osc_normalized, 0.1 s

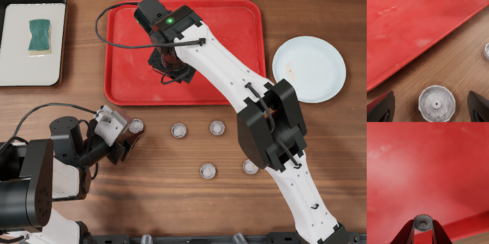R 406 47 68, 12 3 -99, -45 -89 -8, 16. L 289 154 28, 62 -62 -47, -71 -71 0, 65. Camera 17 29 913, 30 0 -95, -2 -100 0

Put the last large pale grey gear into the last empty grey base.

[-0.071, 0.045, 0.017, 0.050, 0.077, -0.060, 0.75, 0.003, 0.000, -0.015, 0.000, 0.000, 0.000, -0.36]
